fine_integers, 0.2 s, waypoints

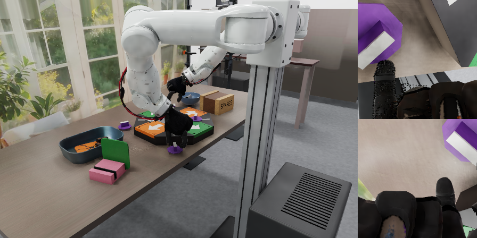R 587 -206 66, 1 0 -100, -78 -63 -1, 34, tips -13 -133 195, 1 -163 191, 0 -131 118, 8 -123 102, 20 -127 101. L 278 175 41, 17 17 -97, -68 -69 -25, 33, tips -34 139 191, -17 172 186, -19 132 96, -3 134 89, 8 132 78. Camera -325 938 550, 56 -73 -38, -79 -61 0
58707,-20568,6602,-28314,13521,-77,3432,-1265,-13271,19542,68,-16285,19108,31,-13129,11841,829,-12309,10227,2011,-12691,10080,27845,17550,4060,-26898,11054,-1395,3344,-3373,13883,19066,-1678,17221,18602,-1851,13226,9620,-338,13377,8885,847,13195,7764

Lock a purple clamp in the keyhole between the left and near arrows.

58702,-20561,6584,-28307,13519,-68,3693,-1216,-13308,19525,95,-16229,19076,28,-13129,11836,838,-12305,10240,2019,-12689,10094,27886,17481,3245,-26930,10962,-1384,3558,-3311,13938,19051,-1632,17146,18569,-1855,13229,9614,-339,13378,8884,846,13196,7763
